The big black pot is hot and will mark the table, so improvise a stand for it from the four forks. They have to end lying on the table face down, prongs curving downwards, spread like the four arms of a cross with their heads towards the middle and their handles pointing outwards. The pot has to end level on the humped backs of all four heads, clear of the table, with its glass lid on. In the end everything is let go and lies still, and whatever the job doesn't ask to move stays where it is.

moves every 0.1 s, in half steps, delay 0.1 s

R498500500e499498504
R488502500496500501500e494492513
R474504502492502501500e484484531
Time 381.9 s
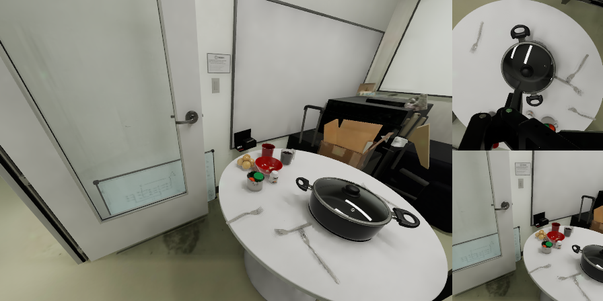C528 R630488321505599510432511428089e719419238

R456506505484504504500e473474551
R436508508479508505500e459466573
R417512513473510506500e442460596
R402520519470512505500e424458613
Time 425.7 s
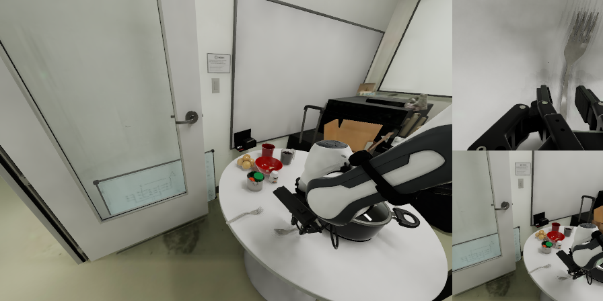C528 R571631345500600500465500594033e617482279

R496522511
R496518511
R496516511
R495514509
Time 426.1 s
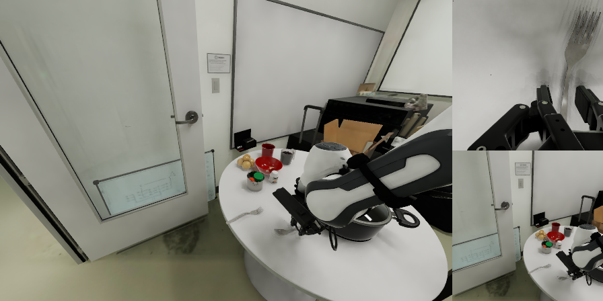C528 R571632345500600501465500594033e617483279

R497514509
R497514509
R499512506
R499506504
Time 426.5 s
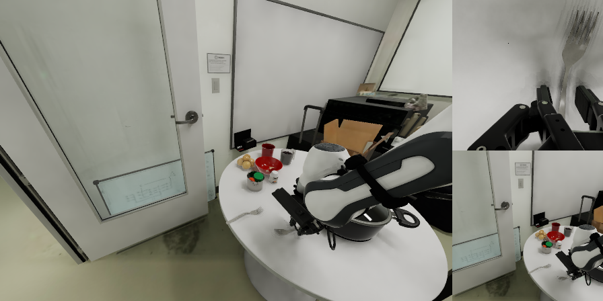C528 R571633346500600501465499594033e617484280

hold
hold
R500496498
R502496498
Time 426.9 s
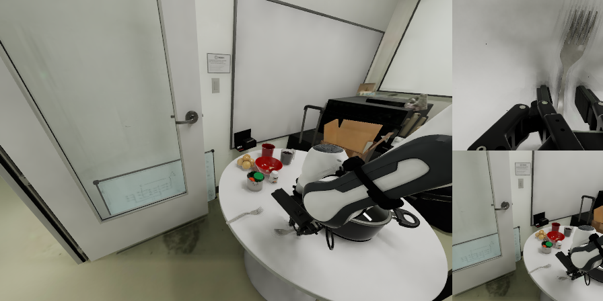C528 R570634346500600501465499594033e617485280

R502498498
R502498498
R502498498
R502498498
R502498498
R502498498
R502498498500500500466
R502500498500500500466
R502500498500500500469
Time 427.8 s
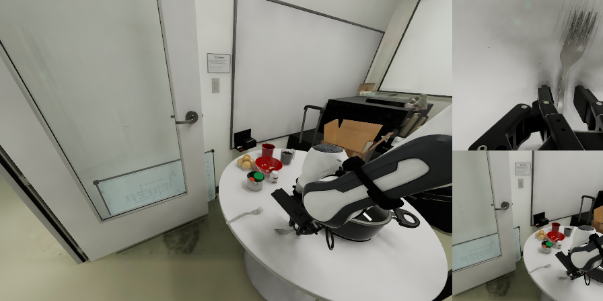C528 R570634346500600501465499594026e617485280

R502500498500500498479
R502500500500500498488
R502500500500500498493
R502488500500500498493
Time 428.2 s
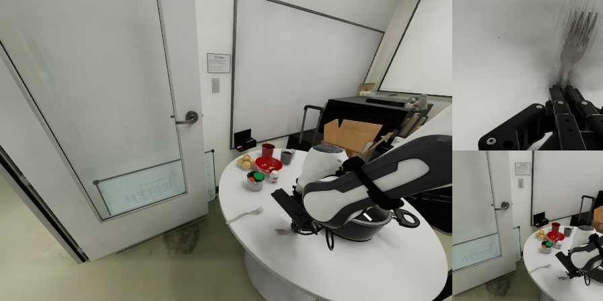C528 R570634346500600501465499593007e617484280

R502476500500500498493
R502452500500508498493
R504428499500514498493
R497416492498530498493
R493412481496542499493
R481442467495552497493
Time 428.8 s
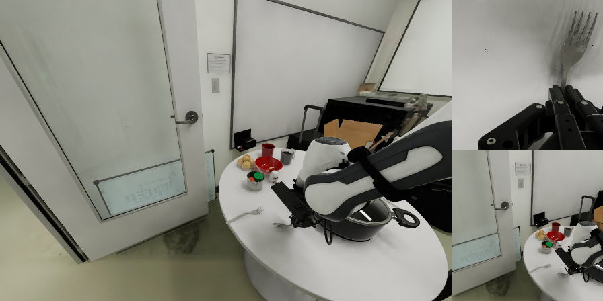C528 R568625347498600502474498597007e617480277

R473472458495556497493
R483492466495540497493
R491518479497532496493
R499532494497526496493
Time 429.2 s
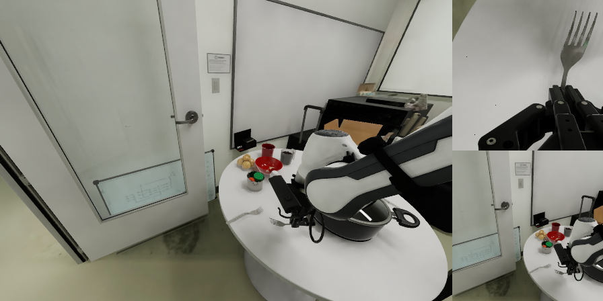C528 R564622341498600501493499600007e617477273

R502540502497524494493
R499542504497522496493
R493532505497516496493
R491528505498510498493
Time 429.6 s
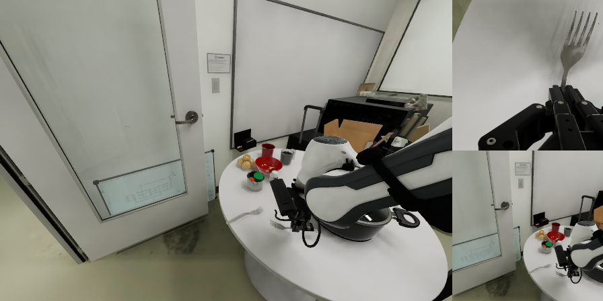C528 R565626340499600501504499600007e616480273

R488524504498506498493
R488524504498506498493
R488526504498506498493
R490528503
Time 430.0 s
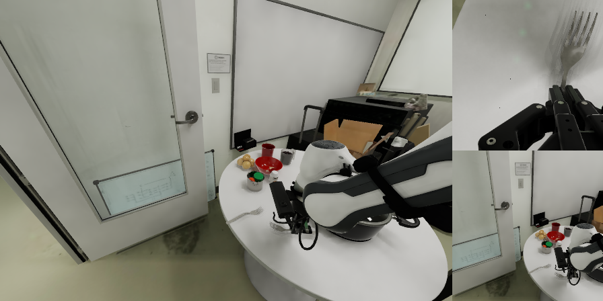C528 R565629340500600502505498600007e616483272

R490524503
R490520503
R490514503
R490510503
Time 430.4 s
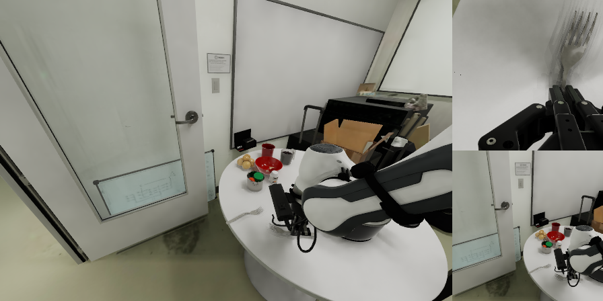C528 R565631340500600502506498600007e616485273

R490508503
R490508503
R492508503
R494506503
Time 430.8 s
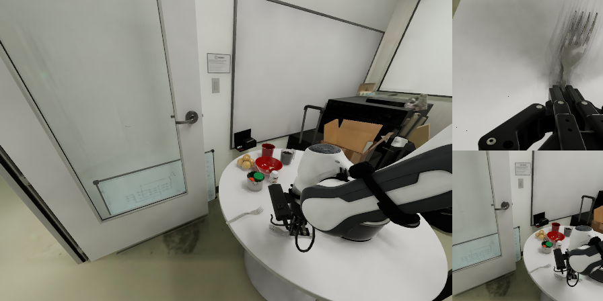C528 R564632341500600501507499600007e616486273

R498504502
hold
hold
hold
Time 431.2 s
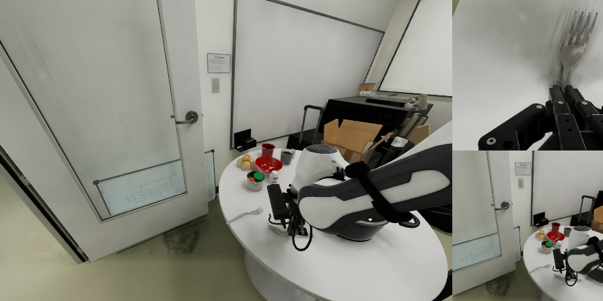C528 R564632341500600500508500600007e616487274

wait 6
R502502500
R502508498
R502510498500498500519
R502510500500498500519
R500506500500498500518
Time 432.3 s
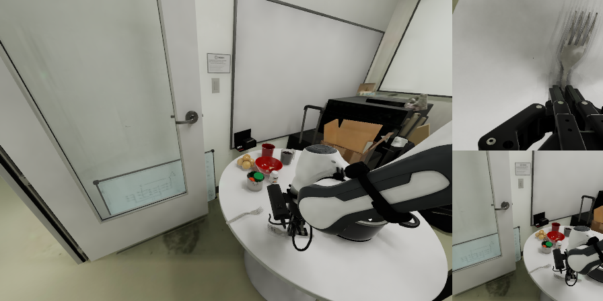C528 R564633341500600500508500600011e616487274

R498502500500498500509
R498484498
R498466498
R499444496504500499500
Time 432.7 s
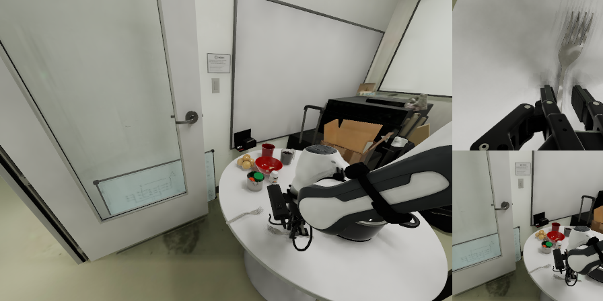C528 R564632342500600501508499600025e616486273

R501424492506500499500
R505426483514502498540
R510436476522502497540
R514452472530502495540
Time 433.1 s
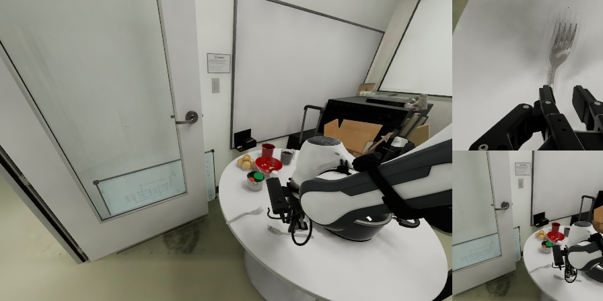C528 R562625342500600505508495600032e616483269

R516462473536502496532
R516470475538502496523
R515474479538502496514
R513482494528500498506
